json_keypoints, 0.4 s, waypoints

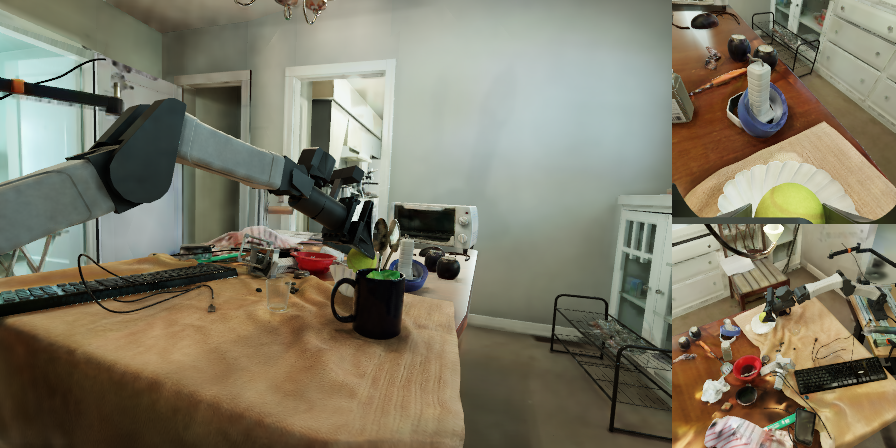R 692 102 109, 89 -12 -44, -8 -99 11, 59. Camera 177 -388 235, 67 74 -9, 74 -67 5
{"arm": {"points": [586.0, 116.8, 162.0, 695.7, 141.1, 104.3, 689.2, 62.8, 113.1]}}

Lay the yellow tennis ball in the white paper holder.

{"arm": {"points": [591.9, 112.3, 131.2, 699.7, 130.4, 71.1, 694.2, 63.0, 79.6]}}
